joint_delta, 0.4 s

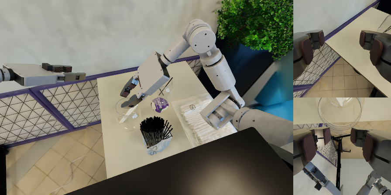R joints 144 -88 59 97 60 -102 -21, 491 -43 240, 9 63 -77, -99 15 1, 59. L joints -125 -67 123 -104 -50 66 8, 733 167 283, 51 -62 -59, -78 -63 -1, 100. Torso joints 345. Base. Head -19 55. Camera 57 -21 820, 57 -19 -80, -32 -95 0

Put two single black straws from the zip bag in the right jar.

R506520545517537488498513 L500500500500500500500499 B500500500 E500499
